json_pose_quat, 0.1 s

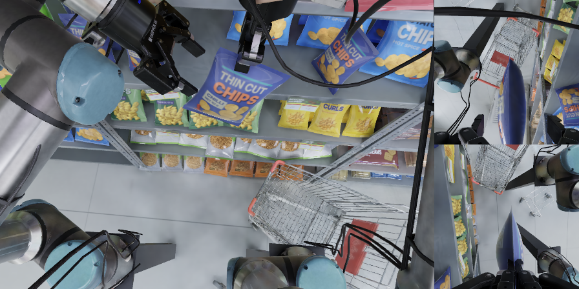R 347 -65 421, -18 16 -97, -98 9 19, 3. L 349 11 385, -15 -67 -73, 99 -7 -15, 80. Camera 75 -41 840, 31 2 -95, 6 -100 0
{"right": {"position": [0.347, -0.065, 0.421], "rotation": [0.012, 0.665, -0.737, -0.120], "gripper": 0.003}, "left": {"position": [0.349, 0.011, 0.385], "rotation": [0.198, 0.661, 0.653, -0.312], "gripper": 0.080}}

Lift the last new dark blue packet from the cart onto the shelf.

{"right": {"gripper": 0.000}, "left": {"position": [0.346, -0.004, 0.364], "rotation": [0.186, 0.665, 0.651, -0.316], "gripper": 0.074}}
